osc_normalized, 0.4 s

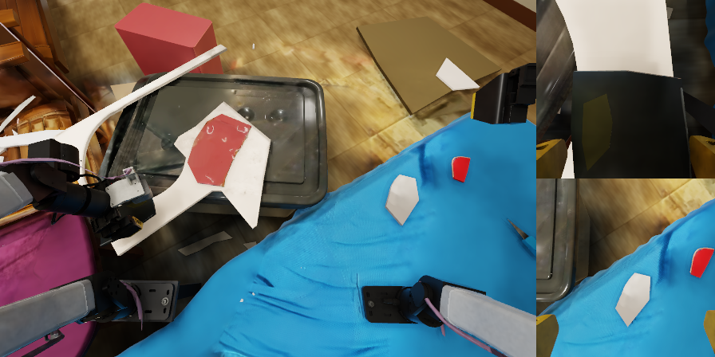R 277 -355 325, 49 0 -87, -1 -100 0, 94. L 198 339 40, 12 -21 -97, -85 -53 1, 77. Camera 53 -1 574, 40 1 -91, 1 -100 0

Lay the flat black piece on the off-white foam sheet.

[0.000, 0.000, 0.000, 0.000, 0.000, 0.000, -1.00, -0.001, -0.001, -0.081, -0.004, 0.000, 0.004, -0.16]
